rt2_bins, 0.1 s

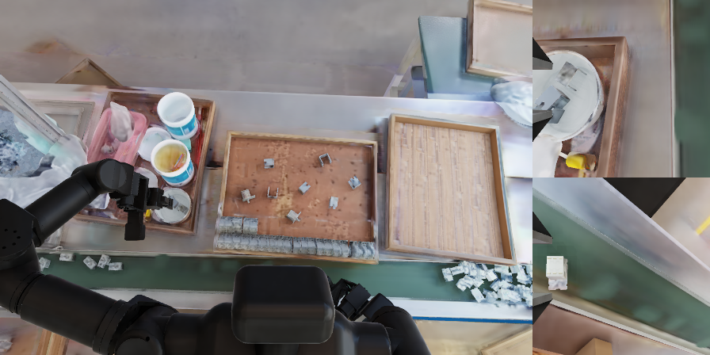R 158 -86 54, 29 56 -78, 69 44 58, 45. L 365 354 119, 10 -20 -98, -1 98 -20, 37. Camera 47 19 1227, 36 2 -93, 5 -100 0

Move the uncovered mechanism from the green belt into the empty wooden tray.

0 132 130 121 128 128 128 151 128 128 128 128 128 128 164
